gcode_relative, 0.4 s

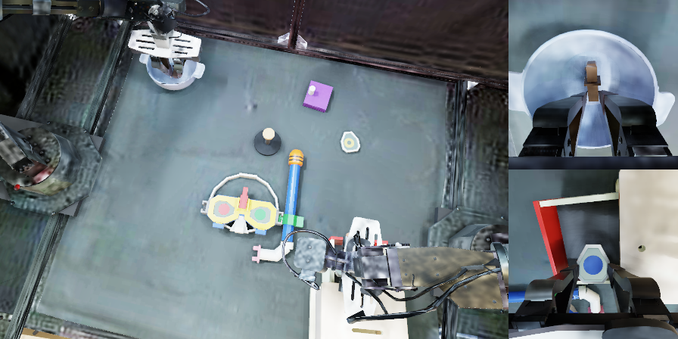R -76 -183 101, -2 6 -100, -100 -2 2, 34. L 286 264 29, 1 0 -100, 7 -100 0, 11. Camera -101 -10 727, 26 5 -96, 21 -98 1

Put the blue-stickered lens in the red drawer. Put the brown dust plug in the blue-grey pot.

T1 G91 G1 X-0.3 Y-0.5 Z-1.6 A-0.2 B-0.2 C0.1 S0.0
T2 G91 G1 X-0.4 Y-0.7 Z0.2 A0.0 B0.0 C0.0 S0.0
